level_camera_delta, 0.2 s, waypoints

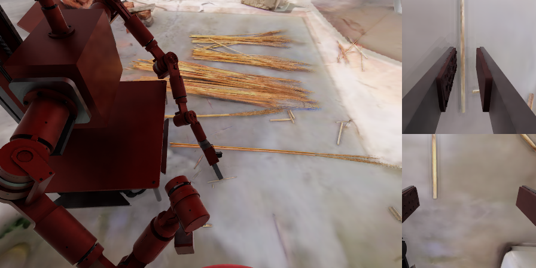R -40 733 208, 3 100 -1, 6 -2 -100, 94. L 84 928 509, 42 74 -53, 15 -63 -76, 17. Camera 951, 0 78 63, 100 0 0

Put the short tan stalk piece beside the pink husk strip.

R500500500 L495491503500500501499
